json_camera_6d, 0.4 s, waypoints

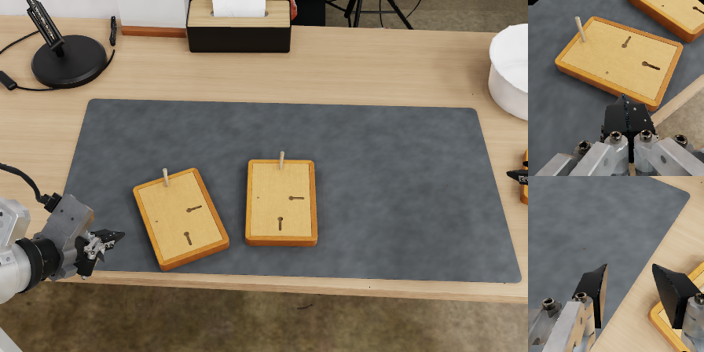R 426 -11 952, -40 -10 91, 85 -42 32, 40. L -216 89 862, 45 -10 88, 81 47 -36, 0. Camera 841, 0 -61 -79
{"right": {"position": [0.426, -0.011, 0.952], "rotation": [-0.350, -0.904, -0.246, 0.849, -0.417, 0.324], "gripper": 0.040}, "left": {"position": [-0.216, 0.089, 0.862], "rotation": [0.379, -0.877, -0.294, 0.806, 0.469, -0.361], "gripper": 0.000}}

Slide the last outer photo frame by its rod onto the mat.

{"right": {"position": [0.473, -0.021, 0.956], "rotation": [-0.330, -0.914, -0.233, 0.869, -0.391, 0.304], "gripper": 0.040}, "left": {"position": [-0.216, 0.090, 0.863], "rotation": [0.378, -0.878, -0.294, 0.807, 0.468, -0.360], "gripper": 0.000}}
